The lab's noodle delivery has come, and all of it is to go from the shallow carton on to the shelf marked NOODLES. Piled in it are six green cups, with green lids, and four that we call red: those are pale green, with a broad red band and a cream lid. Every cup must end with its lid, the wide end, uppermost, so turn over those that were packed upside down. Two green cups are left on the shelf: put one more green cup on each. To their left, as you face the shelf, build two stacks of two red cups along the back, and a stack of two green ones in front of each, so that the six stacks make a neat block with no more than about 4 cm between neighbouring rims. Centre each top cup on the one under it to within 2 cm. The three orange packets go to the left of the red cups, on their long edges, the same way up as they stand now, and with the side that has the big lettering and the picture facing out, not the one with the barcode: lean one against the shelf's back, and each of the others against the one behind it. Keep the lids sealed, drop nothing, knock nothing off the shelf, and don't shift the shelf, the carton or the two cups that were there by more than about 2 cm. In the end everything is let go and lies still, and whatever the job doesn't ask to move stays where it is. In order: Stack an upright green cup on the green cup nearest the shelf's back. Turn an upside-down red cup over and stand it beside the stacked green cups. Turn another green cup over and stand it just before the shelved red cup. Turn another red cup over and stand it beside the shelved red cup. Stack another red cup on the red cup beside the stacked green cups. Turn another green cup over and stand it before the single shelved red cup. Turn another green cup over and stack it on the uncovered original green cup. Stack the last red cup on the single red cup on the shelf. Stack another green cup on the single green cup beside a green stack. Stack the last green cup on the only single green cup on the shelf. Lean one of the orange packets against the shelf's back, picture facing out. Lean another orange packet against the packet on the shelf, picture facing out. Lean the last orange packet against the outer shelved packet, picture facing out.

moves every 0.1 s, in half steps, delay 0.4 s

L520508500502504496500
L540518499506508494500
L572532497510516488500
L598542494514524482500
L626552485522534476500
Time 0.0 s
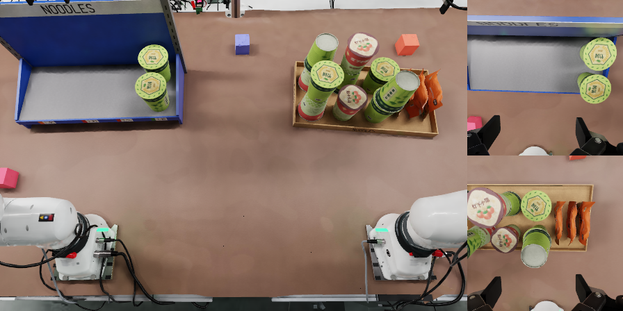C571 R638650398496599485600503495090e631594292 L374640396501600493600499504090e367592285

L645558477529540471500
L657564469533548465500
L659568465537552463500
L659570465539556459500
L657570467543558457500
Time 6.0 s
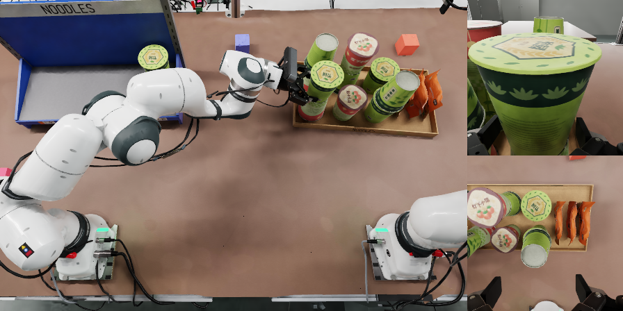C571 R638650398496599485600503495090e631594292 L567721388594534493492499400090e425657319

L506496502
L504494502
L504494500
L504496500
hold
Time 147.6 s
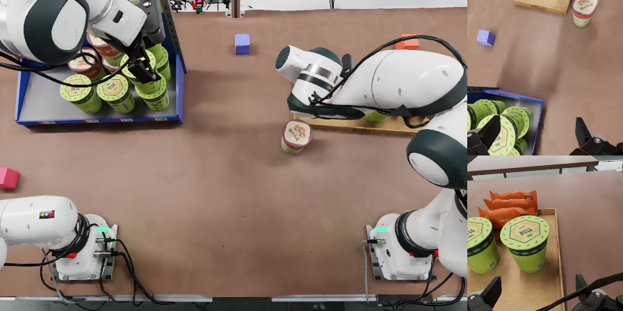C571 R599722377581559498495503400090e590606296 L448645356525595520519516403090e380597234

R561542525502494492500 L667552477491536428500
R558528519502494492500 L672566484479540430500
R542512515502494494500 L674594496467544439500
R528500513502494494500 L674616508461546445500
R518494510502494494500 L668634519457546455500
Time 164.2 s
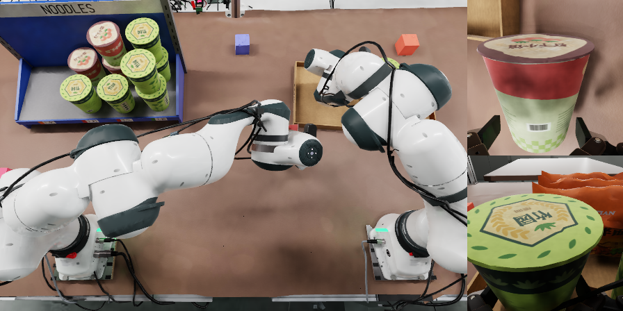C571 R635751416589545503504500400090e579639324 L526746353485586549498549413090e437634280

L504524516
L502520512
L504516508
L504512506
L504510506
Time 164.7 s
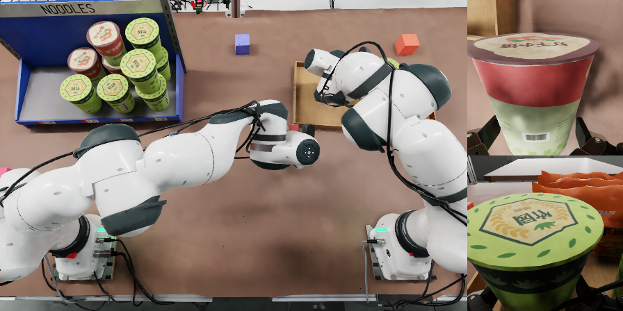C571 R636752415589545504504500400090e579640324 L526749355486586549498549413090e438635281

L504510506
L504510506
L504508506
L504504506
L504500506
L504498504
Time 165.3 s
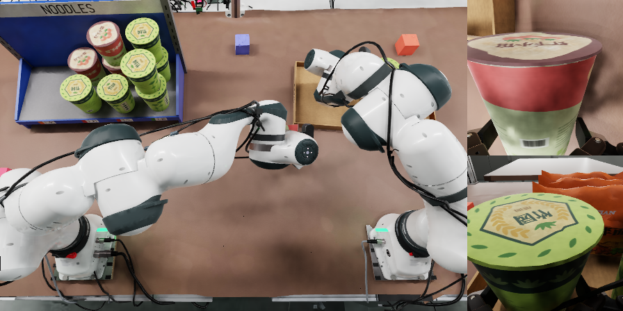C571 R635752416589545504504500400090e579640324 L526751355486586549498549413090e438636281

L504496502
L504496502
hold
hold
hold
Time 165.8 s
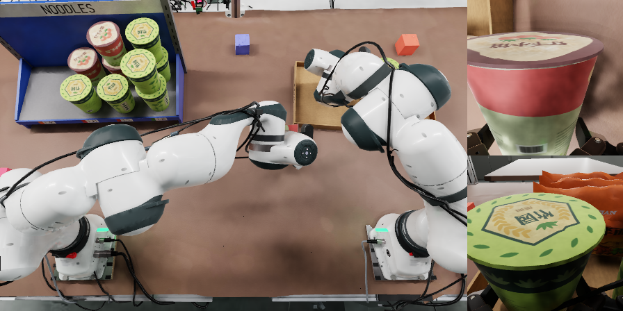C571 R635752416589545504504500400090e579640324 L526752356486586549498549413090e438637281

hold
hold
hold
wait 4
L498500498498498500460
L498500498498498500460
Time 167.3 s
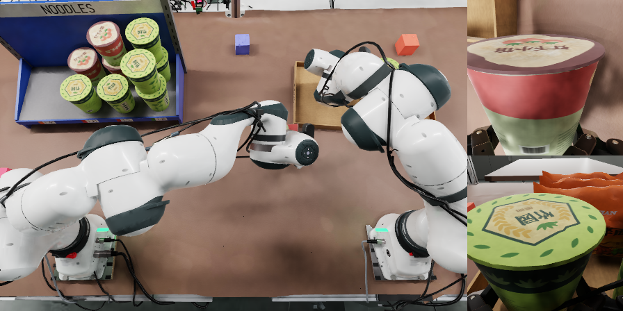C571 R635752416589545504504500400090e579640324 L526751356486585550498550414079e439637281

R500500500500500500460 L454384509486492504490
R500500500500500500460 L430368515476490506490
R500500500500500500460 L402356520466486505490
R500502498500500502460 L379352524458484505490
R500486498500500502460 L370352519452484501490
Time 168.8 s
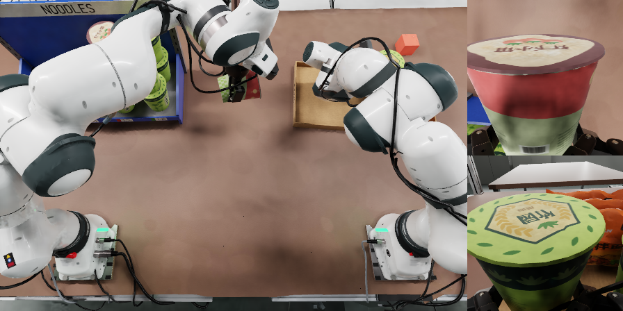C571 R632741418590544505504503400080e578636321 L483693370478598498523503403079e410608292

R328472416492494508490 L357404533475486441490
R332482397492486508490 L349418533483486438490
R336488381492482508490 L345428529489484434490
R347496365494478510490 L343442529497482432490
R359502353494474510490 L341452529505480430490
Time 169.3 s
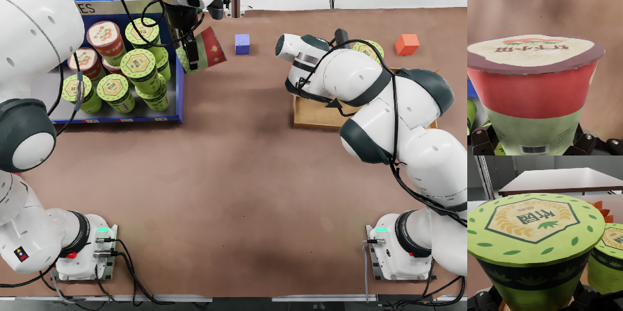C571 R605729416591542508507503400079e574633314 L457671380505596472532472409079e392601296

R375510343492470508490 L341464531515480432490
R387514338492468506490 L343474537523478432490
R405526336494466506490 L347486541531474437490
R417536334494464504490 L347494545537472441490
R437540347496468504490 L349504547543470447490
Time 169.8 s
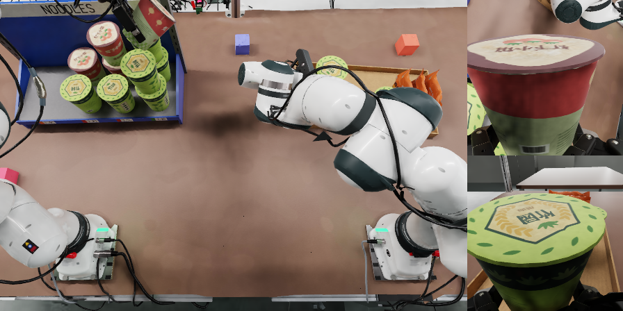C571 R576728400588542521522502402079e567631301 L428661390540586469529456415079e376596294

R451542357496472504490 L349510549547470451490
R466538383494478506490 L353524549549468457490
R476536403494482506490 L355536551551468463490
R485536432494486506490 L375558547549468471490
R493538452496490504490 L393576546544470479490
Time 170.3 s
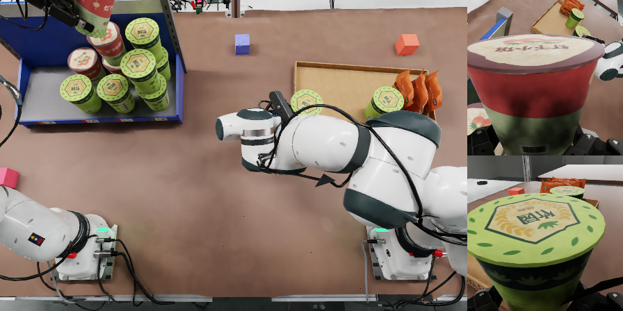C571 R554736371582543538542501409079e564626284 L394659400572569491528460413079e364593289

R499536470496494504490 L423604540540472485490
R500538482 L445622533538472489490e487514538
R502536490 L461628527536474491490e487516540
R502536492 L470624519534476493490
R500526492 L478602514528478495490
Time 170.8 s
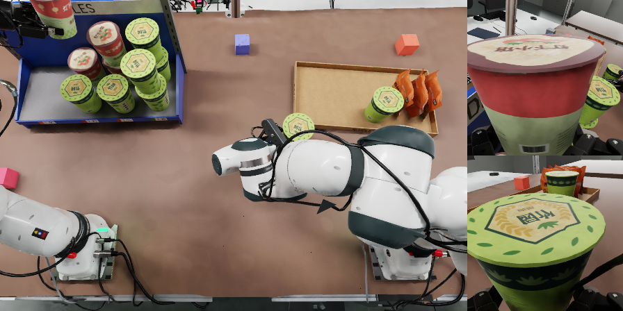C571 R547746353577544547552501415079e563626277 L364669408584547526539480410079e359594290

R498518492 L484586514524480496490
R496508492e496504488 L494566516520484498490
R494504492e498502486 L498554516516486500490
R494502492 L500544514512490500490
R496502490 L502538512510492500490
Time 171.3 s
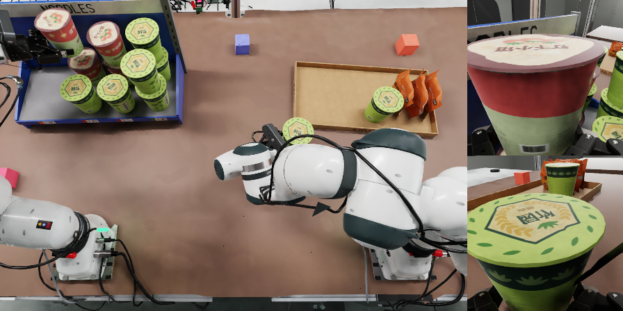C571 R548752352576544548553501415079e561628276 L357692412582536545550494414079e358598300

R498504488 L500530510508494500490
R500504490 L500526508506494500490
R502502494 L498514508506494500490
L496504508506494500490
L494498506506494500490
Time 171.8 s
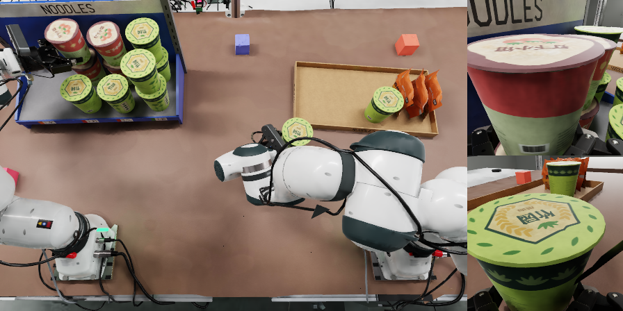C571 R547752352575544549554502416079e561629275 L358703414580533551554499416079e358601306

L494496506506494500490
L494496506506494500490
L494496506506494500490
L496498504506496500490
hold
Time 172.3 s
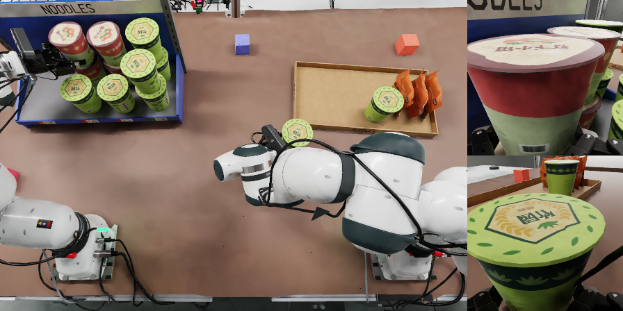C571 R547752352575545548553501415079e561629275 L359705414580533551554499416079e359603308

hold
L502498496
L502498496
L502496496
L502496498
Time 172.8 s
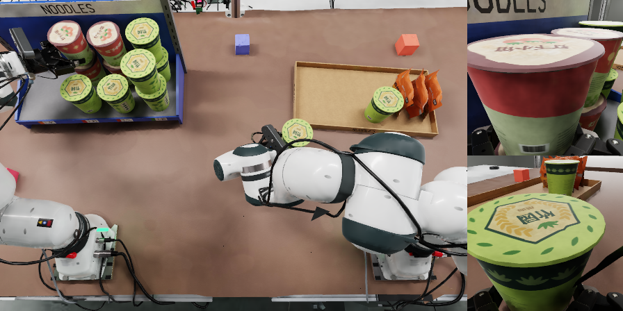C571 R547752352575545547553500415079e561629275 L358705416579531553556501417079e358603308

L502494498
L502494498
L502496498
hold
hold
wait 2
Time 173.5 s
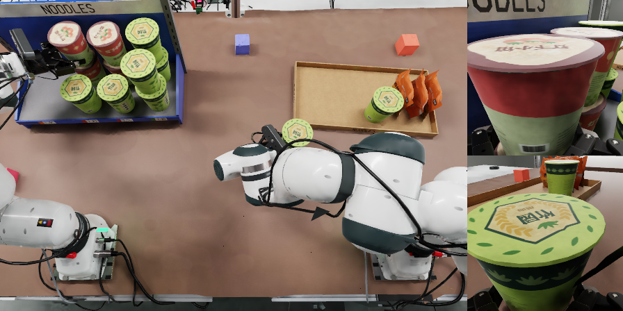C571 R547752352576545547553500415079e561629275 L358705415579531554556501417079e358603308

hold
R500500500500500500514 L500500500500500500514
R500500500500500500511 L500500500500500500512
R500500500500500500511 L500500500500500500512
R500500500500500500508 L500500500500500500507
L492502492498498498500
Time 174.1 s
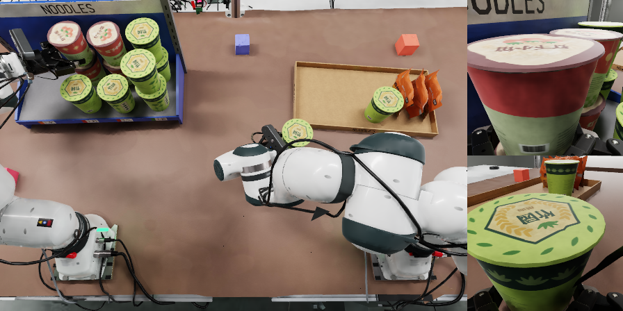C571 R547752352576545547553500415079e561629275 L358705415578531554556501417079e358602307

L486502482498494498500
R490502496500498500500 L473502471496490496500
R484506492500496500500 L459498465496488494500
R474506485498494502500e492508480 L445484461498484494500
R464506481498494502500e492508476 L435472461502482494500
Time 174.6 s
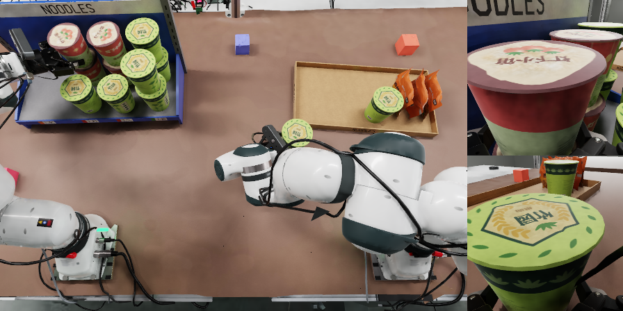C571 R548752351576545547553500415090e561629274 L358705415578531554556501417090e358602307

R456498477498492504500 L437464463504482494500
R449490475498492506500 L443460467504484494500
R446472477498492510500 L463472475504490494500
R446456477498494512500 L480484486502494496500
R452444477498496514500 L492494492
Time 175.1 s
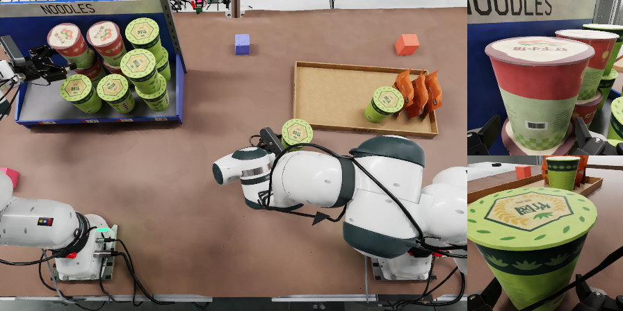C571 R545753349574547549555500417090e561629273 L350704410574530560563499422090e356600303

R458436477496498516500 L496500498
R474448483496500512500 L496500500
R492462488496502506500e522468492 L496500500
R506476492 L496500500
R512486494 L496500500
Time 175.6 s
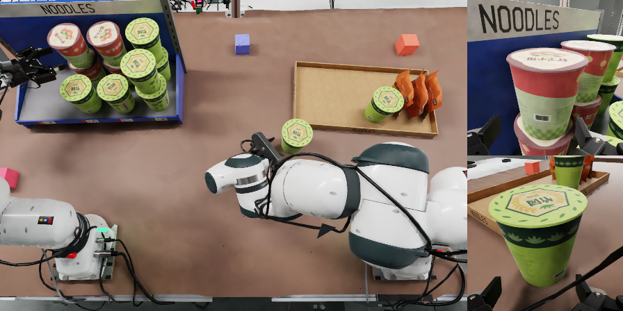C571 R535750344568550553560504420090e562627269 L344699406571527565567499426090e354597298

R510490494 L496500500
R508490496
R506490496
R504490498
R502490496
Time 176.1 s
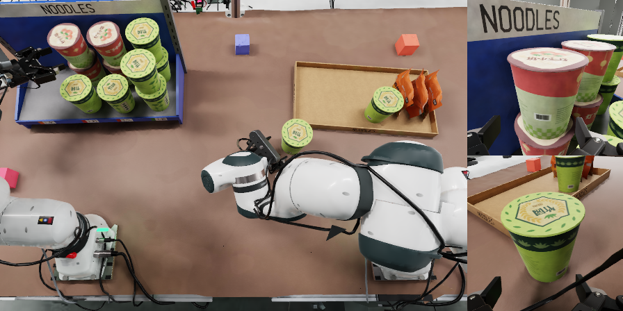C571 R532745343566554553560505420090e564623268 L344699406571527565568499426090e354597297

R502492496
R502496498
R500498498
hold
hold
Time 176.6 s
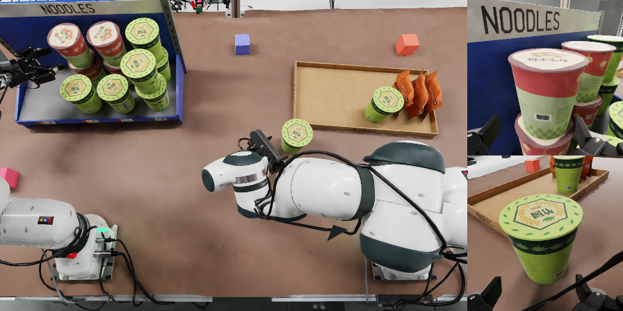C571 R533744343566554552559504420090e565623268 L344699406571526565568499426090e354597297

hold
R496480498 L498482492498502500500
R492458496 L496462484498504502500
R494424496 L501430468498508502500
R496398500 L505400454498512502500
R504382508 L523370434498516502500
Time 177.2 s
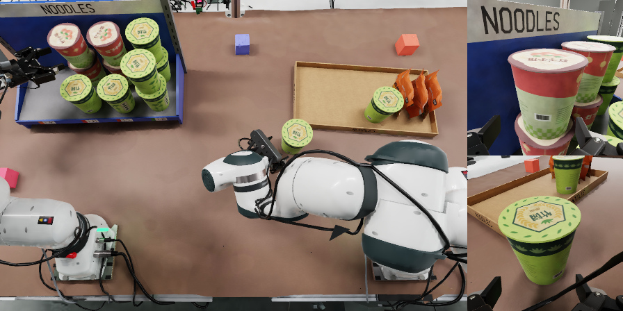C571 R533744343566554552559504419090e565622268 L344699406571526565568499426090e354597297

R514376516 L540354421498518504500
R537392531 L572360409498520504500
R557406545504494502500 L596372404500520506500
R589430564504494502500 L628394401500522506500
R612444576504496500500 L650414401498522508500
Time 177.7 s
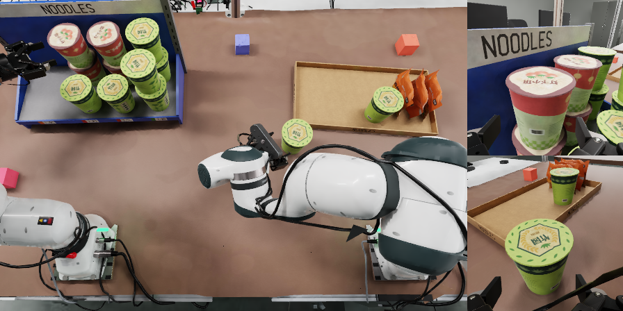C571 R533730341568554550558503418090e571615267 L344687402575526561564498423090e354594287

R632464587504510500500 L666436405498524510500
R642480595502524504500 L670452409498526512500
R646498603504538504500 L672470414500526512500
R646508611506546504500 L670482419500526514500
R642528609506554504500 L670494425500526514500
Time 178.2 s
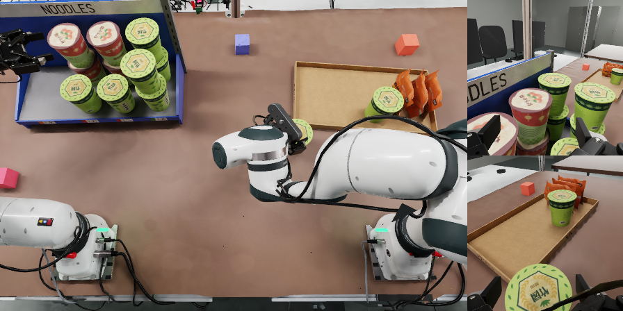C571 R547715349570554548555503417090e584605271 L363665388583525550552497415090e354591260

R636544603506560502500 L669498431500526514500
R628568601506564500500 L669498439500526512500
R620584607508564496500e408592598 L671496446500524510500
R608600610508560492500e400614612 L669496449502522508500
R600610610506556490500 L669496449502522508500
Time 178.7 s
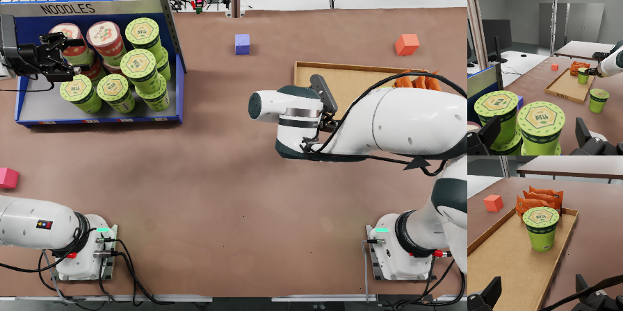C571 R575714364579555529533502406090e591601279 L394660376590527534536498407090e355592245

R584608600504546490500 L669498449502522508500
R572602592504538490500 L667500451502522508500
R558588573502526490500 L669502459502522508500
R551576557502520492500 L671504468500522508500
R543562537502512494500 L677510476500522508500
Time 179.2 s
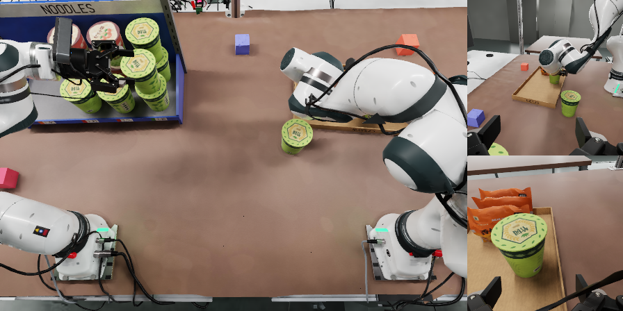C571 R604728378581558490486502401090e582612296 L432659363594530513515498401090e356593244

R537552525502508496500 L680516480500520508500
R522538520 L682530484502520508500
R510528520 L684540486502518508500
R502524520 L680556490504518506500
R500522520 L678570496504516504500
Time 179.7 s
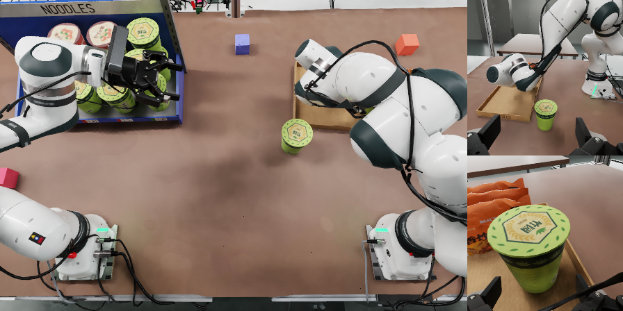C571 R616740385580555476469503405090e576625309 L460659352595532499500497400090e358591249

R500520518 L666590503506512502500
R502514516 L658608511506506502500
R502508512 L638628521508502500500
R500504506 L622642525508500500500
L597656534508500500500
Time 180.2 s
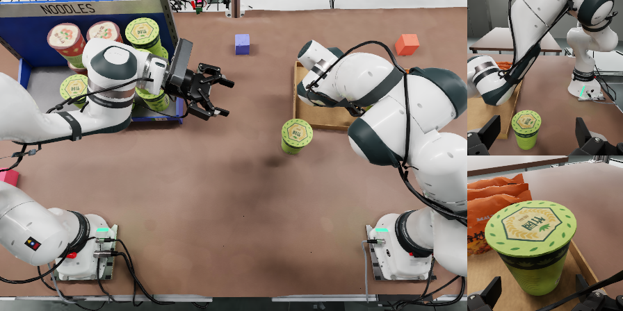C571 R619743386580555474468503405090e576627311 L496668343593535484486494401090e372590268

R498496498 L579664540506500500500
R498494496 L565670547506500500500
R500494496 L555672549506498500500e577600622
R500494494 L551668549508498498500e572608614
R500494494 L549662549506498498500
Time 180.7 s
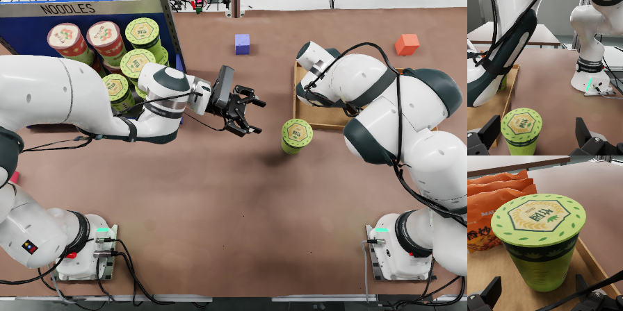C571 R619746388580554475468504405090e575630313 L517694343592535482483494402090e390598289

R500494494 L547642547506498496500
R500494494 L545622545506498496500
R500494494 L549594539506498496500
R500494494 L551570533506498496500
R500494494 L558544523506498496500
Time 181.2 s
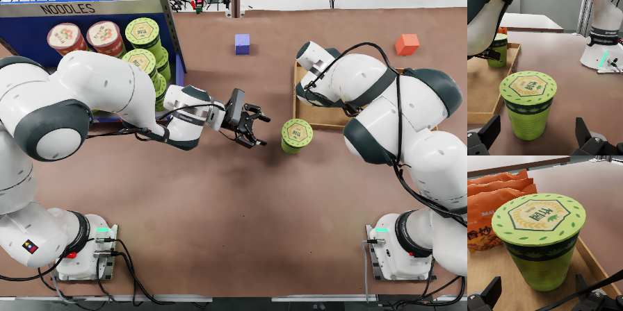C571 R619746388580554475468504405090e575630313 L523728348591537482483494402090e405614308

R500496496 L564526513506498496500
R500496496 L552510511506498496500
R500498496 L536498511506498498500e518516494
R500498496 L522492514506498498500e510504494
L512490516508498500500
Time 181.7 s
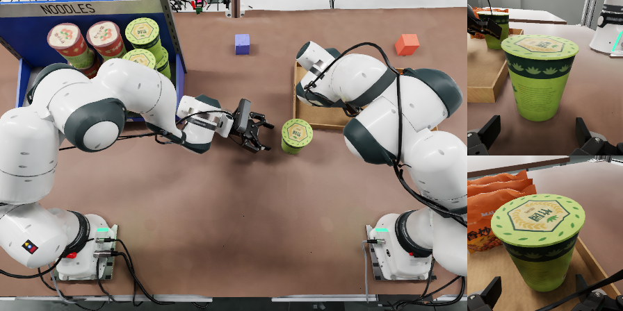C571 R619745388580554475468504405090e575630313 L529747351591536482483494402090e412629317

L510488514506498498500
L508488514
L506490510
L504494508
L500496504
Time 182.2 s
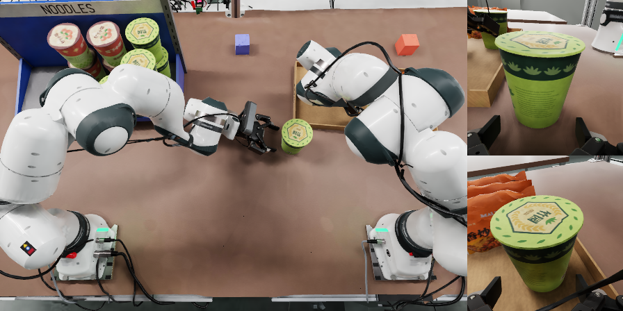C571 R619745388580554475467504406090e576630313 L534749351592536482483495402090e416633317

hold
hold
hold
hold
R518508498500500498500 L518502494
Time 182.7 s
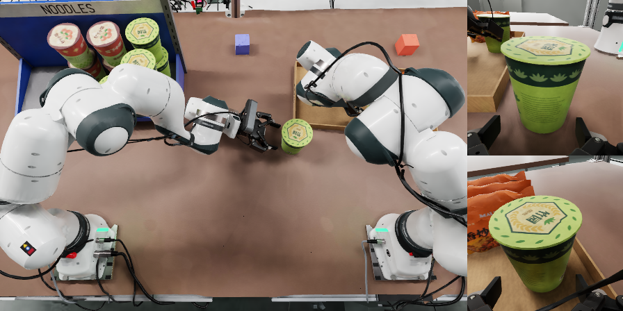C571 R619745387580554475467504406090e576629313 L535748353592535483483497401090e416633317

R532516495498502494500 L536504491500502496500
R546524491496504492500 L550510489500504494500
R550528493496504492500 L558516489500504494500
R546526501496504492500 L550522493
R540528507496502492500 L544524497500502496500
R534528509496500492500 L538522499
R530528509496500492500 L534520501e524534494
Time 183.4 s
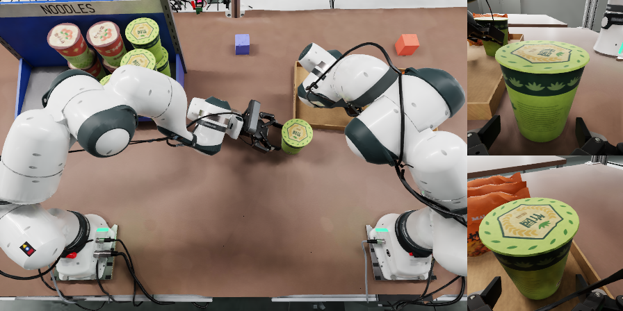C571 R622746385580553472466503406090e576630313 L539747351592534483482498402090e417634316

R528526509496500492500 L530516501500500496500e524530492
R526526507496500492500 L526516499
R524526504496500492500 L524516494
R524526504496500494500 L522514492500504496500
R522524504496500494500 L518514496
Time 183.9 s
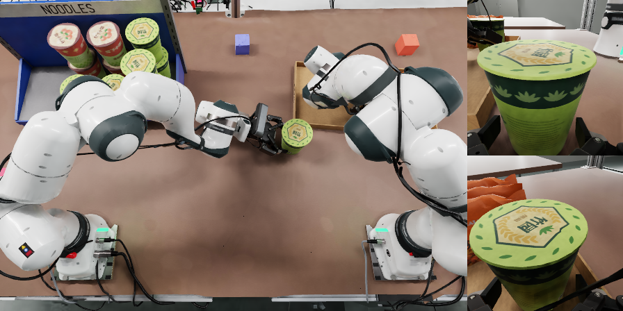C571 R627748383581551469463502407090e576631315 L545749350593532482481499402090e420639316

R518522506 L512512500
R514520508 L508510500
R510518510 L506508500
R508518510 L504508500
R508516510 L504506500
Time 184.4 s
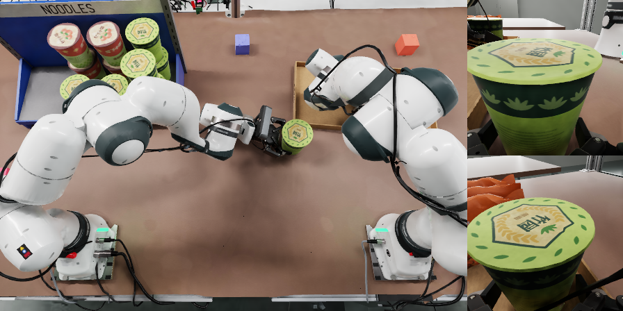C571 R630749381582548468462502407090e576633316 L549751349593532482481499402090e423642315

R504514512 L504508500
R502508512 L504506500
R498502510 L502504500
R496498506
R496496502
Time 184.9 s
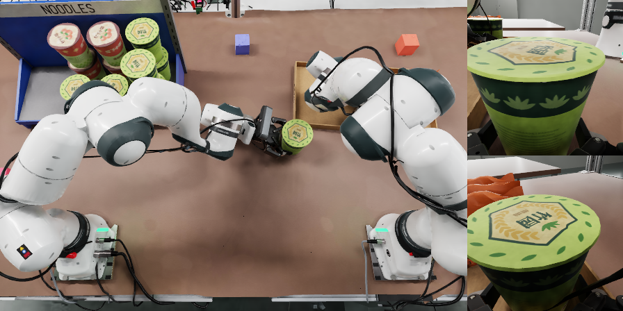C571 R631751381582547467462501407090e575634317 L549751349593531481481499402090e423643315

R498494498
R500494496
R500496494
R500496494
R500496494
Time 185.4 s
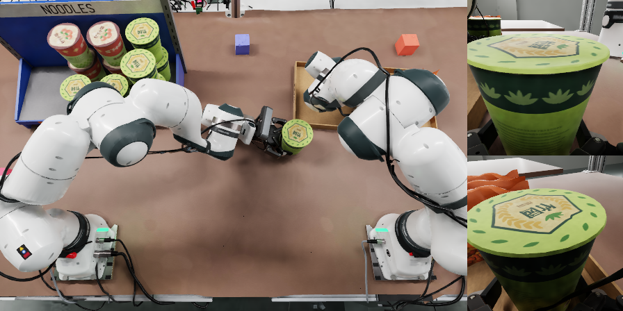C571 R631752383583546468463502407090e575637318 L550752349593530481480500402090e424644315

R500496496
R500496496
R498496496
R498498498
R498498498
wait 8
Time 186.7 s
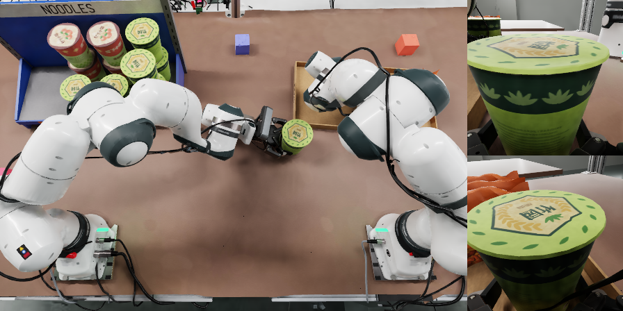C571 R631752383583546468463501407090e575636318 L550752349593530481480500402090e424644315

hold
hold
hold
R506500494
R512500490
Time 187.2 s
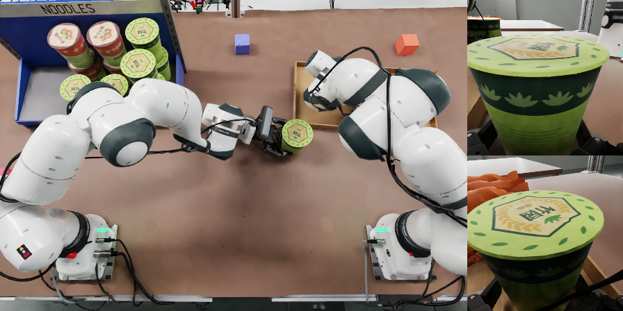C571 R631752383582546467463501407090e575636317 L550752349593530481480500402090e424644315

R512500492
R508500496
R504500500
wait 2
R502502504
R502502504
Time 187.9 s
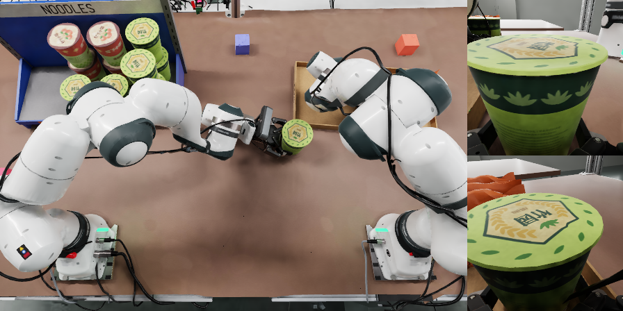C571 R632752381582546466462501408090e575636317 L550752349593531480480499402090e424644315

hold
hold
hold
hold
hold
hold
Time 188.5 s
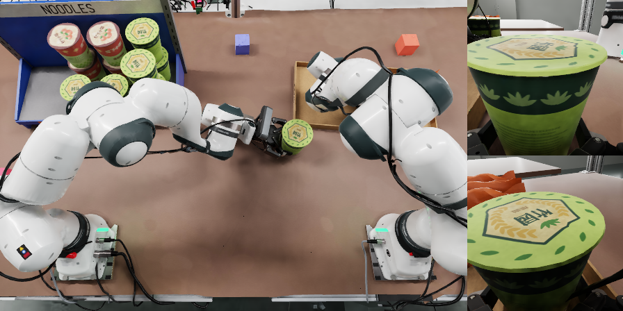C571 R633752381582546467462501407090e575635317 L549752349593531480480499402090e424644315

hold
L500500500500500500460
L500500500500500500460
L500500500500500500460
L500502498498500500460
L500482500500500500460
L500464500500500500460
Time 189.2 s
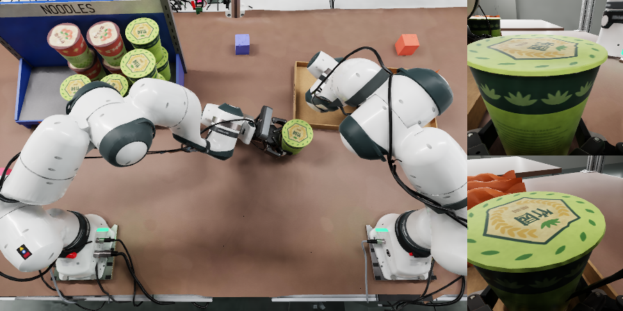C571 R632752382582547467462501407090e575635317 L549752349593531481480499402084e424644315

L494436502
L486412502498498500490
R502498502498500498460 L458388507498494500490
R500498502500500498460 L430372511500490502490
R500498500500500498460 L402354512500486502490e421354450
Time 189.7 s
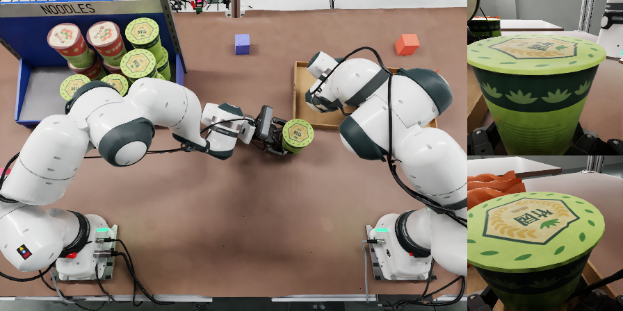C571 R633752381582547467462501407090e575635317 L549750349593530480480499402079e423642315

R500500500500502498460 L384342514500482502490e405344434
R500486500500502498460 L376334513498478500490
R500472500500502498460 L374330513498474498490
R498450498 L374330515498472498490
R494430498 L374332515498470498490
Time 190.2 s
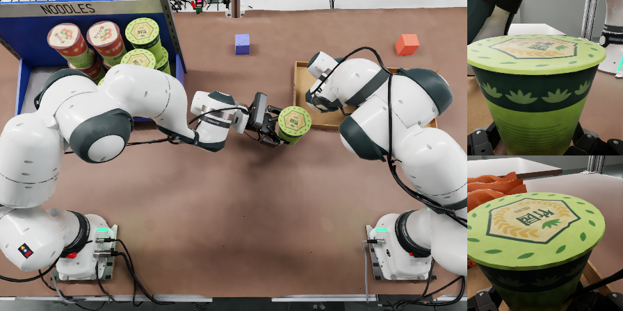C571 R633752382582546467463501407080e575635317 L541731352594531483483500402079e415626311

R474416489 L374336517498470496490
R460412481 L374338519498470496490
R431414467 L367344523498468494490
R409418456 L363348525500470494490
R381428446 L355358525500470494490
